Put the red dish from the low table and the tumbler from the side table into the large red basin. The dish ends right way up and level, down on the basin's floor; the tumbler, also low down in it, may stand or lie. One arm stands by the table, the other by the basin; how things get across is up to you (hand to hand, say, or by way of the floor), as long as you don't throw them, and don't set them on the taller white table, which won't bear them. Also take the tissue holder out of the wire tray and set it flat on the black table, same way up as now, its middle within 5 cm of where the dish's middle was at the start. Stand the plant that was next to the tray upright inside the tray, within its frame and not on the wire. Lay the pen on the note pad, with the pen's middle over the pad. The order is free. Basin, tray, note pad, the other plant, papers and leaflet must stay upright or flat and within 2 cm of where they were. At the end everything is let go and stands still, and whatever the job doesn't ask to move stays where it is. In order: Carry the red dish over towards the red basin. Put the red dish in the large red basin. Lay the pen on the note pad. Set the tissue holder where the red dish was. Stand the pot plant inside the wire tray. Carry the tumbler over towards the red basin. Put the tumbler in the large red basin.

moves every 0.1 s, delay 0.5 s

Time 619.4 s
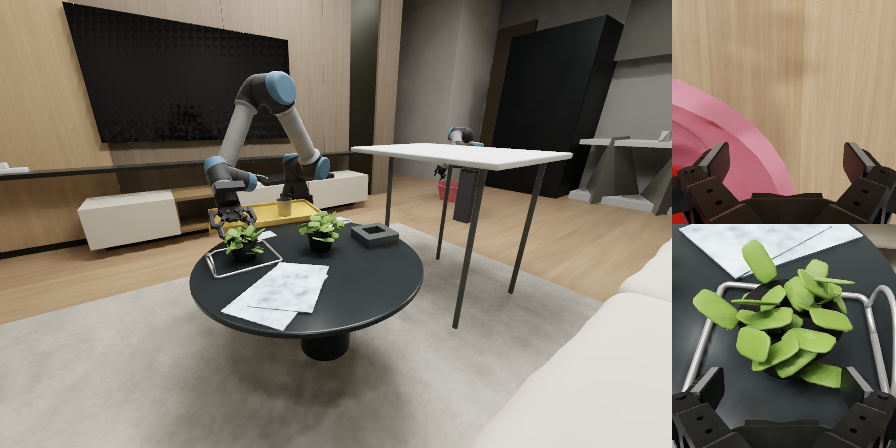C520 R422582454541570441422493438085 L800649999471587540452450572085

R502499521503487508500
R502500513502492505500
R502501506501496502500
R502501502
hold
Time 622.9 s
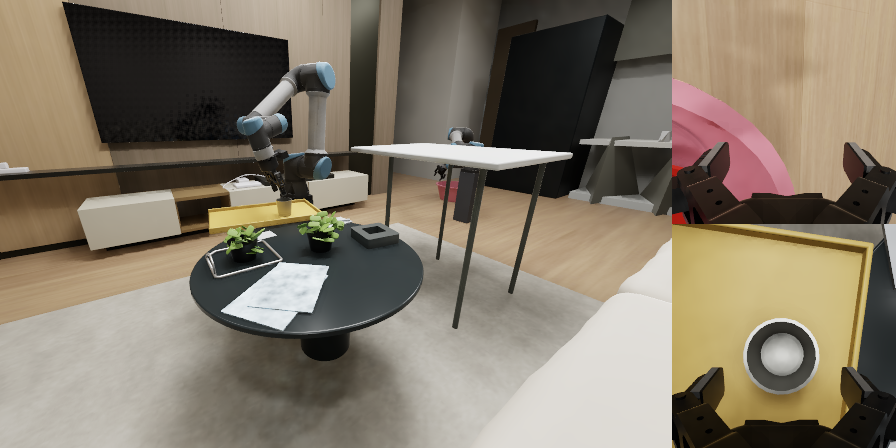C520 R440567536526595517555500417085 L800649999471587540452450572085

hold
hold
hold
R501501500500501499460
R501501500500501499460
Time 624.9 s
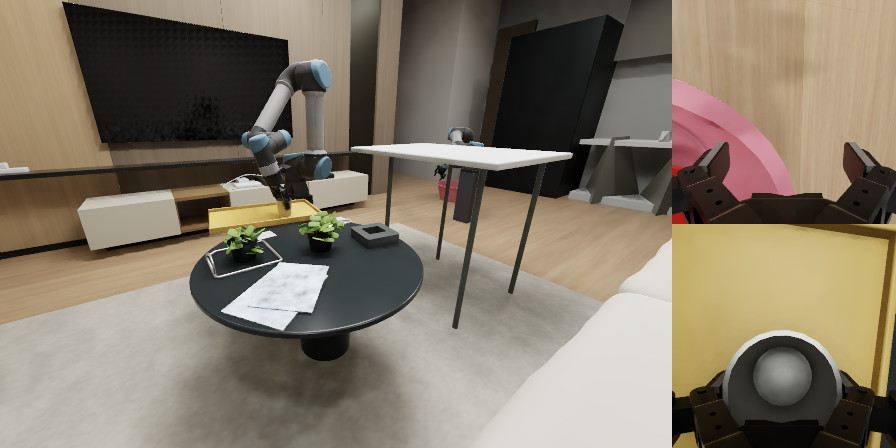C520 R444582539526595517555500416060 L800649999471587540452450572085

R499498499
hold
hold
hold
hold
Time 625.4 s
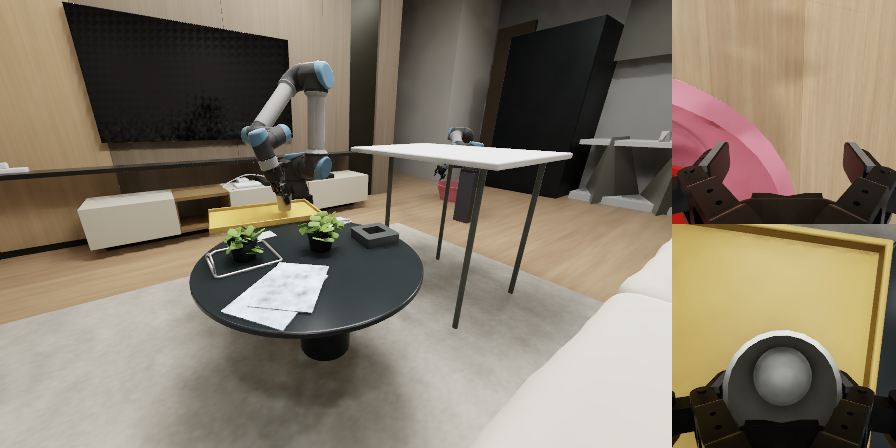C520 R444577539526595518555500416060 L800649999471587540452450572085

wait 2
R502498499
R510493497500500502490
R521486495500500504490
R533478495500500505490
R544471496500501506490
R554464499500501507490
R562458504499501508490
R568453512498501508490
R572450521497502508490
R573448530496502507490
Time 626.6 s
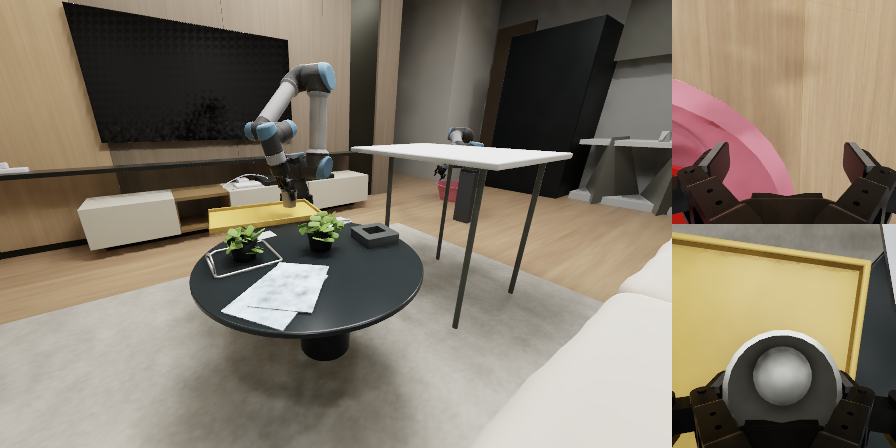C520 R450572538523596517555502416060 L800649999471587540452450572085

R571447539495502506490
R566448547495502505490
R559449553495503503490
R550453556495503502490
R540456555494502501490
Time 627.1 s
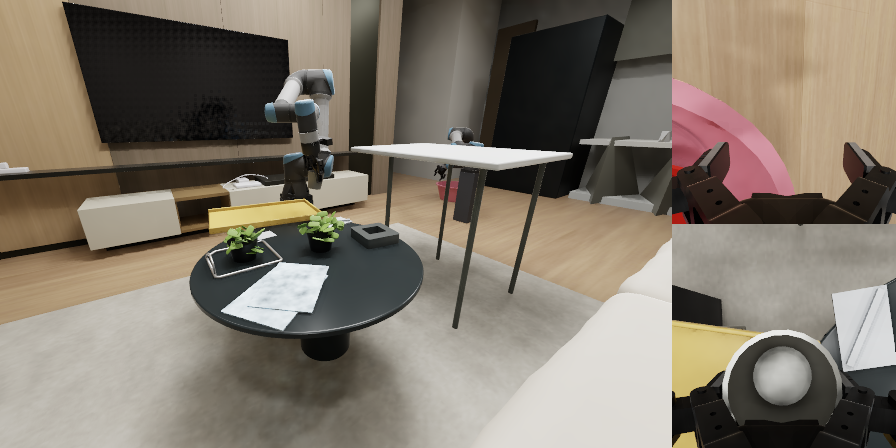C520 R478553541511598515552507415060 L800649999471587540452450572085

R531462552495502501490
R522469545496501500490
R515477535
R508486521498501499490
R504494509
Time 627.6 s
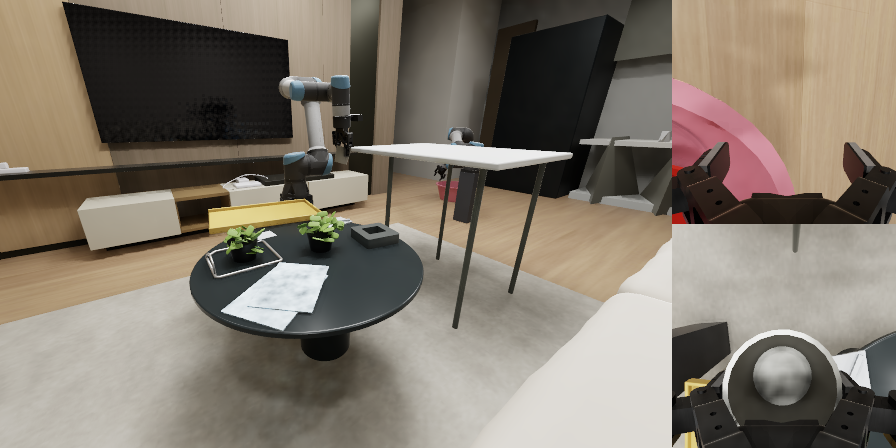C520 R509528565504600506548504413060 L800649999471587540452450572085

R501499502
hold
hold
hold
R503499500
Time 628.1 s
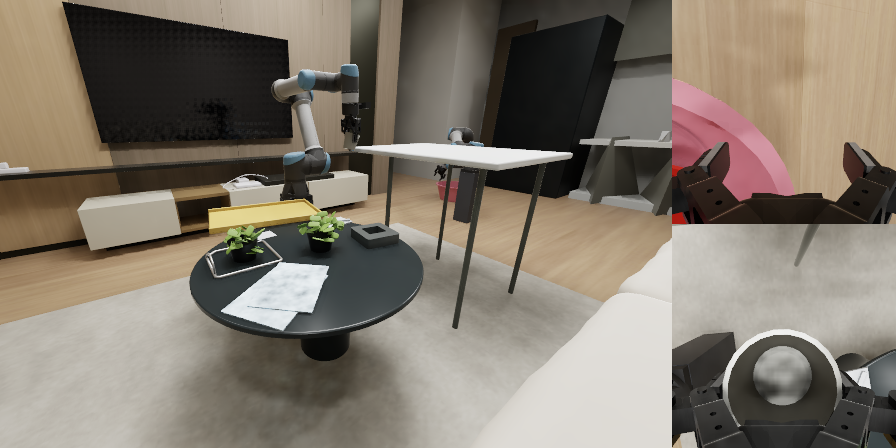C520 R517516581504600502547499412060 L800649999471587540452450572085

R512494500
R525486500
R540479501499499499490
R554474504
R568471511498499498490
R582470520498499498490
R594471532498499497490
R604474547499499496490
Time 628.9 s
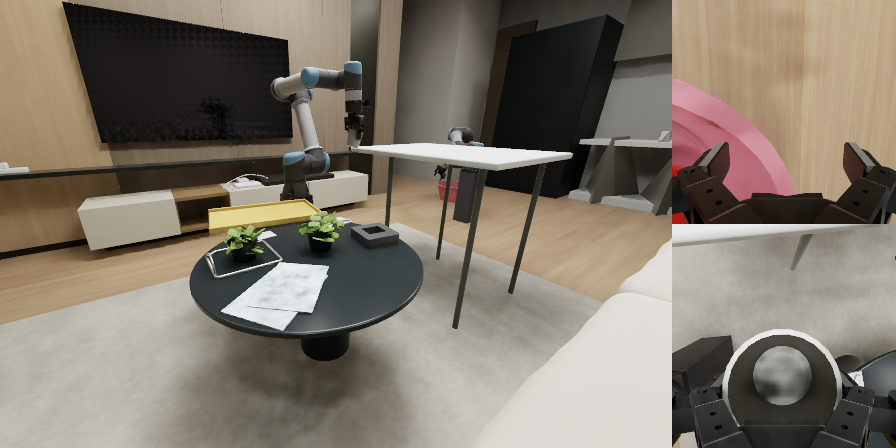C520 R523513581505600501547498412060 L800649999471587540452450572085

R610478566499500496490
R612484587500499495490
R609490608501499495490
R568497575501499496490
R561502588501500497490
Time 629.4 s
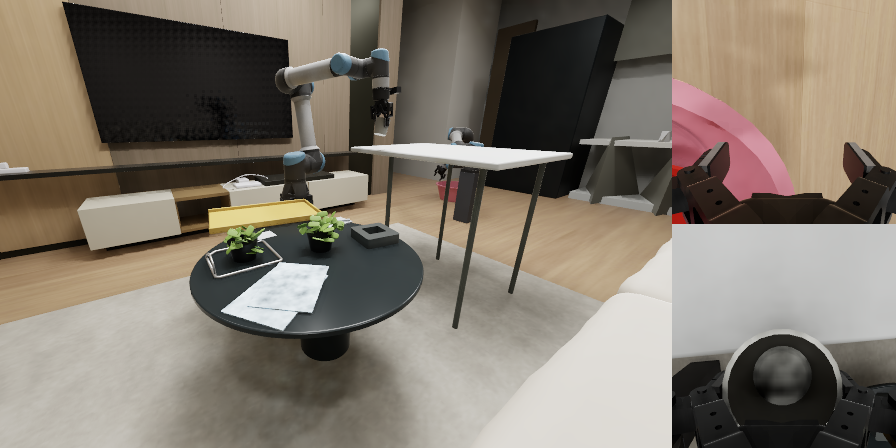C520 R553500588508600498548494412060 L800649999471587540452450572085

R561506612502500496490
R552505600502499497490
R540511606503499497490
R533515626504499497490
R528514612503499497490
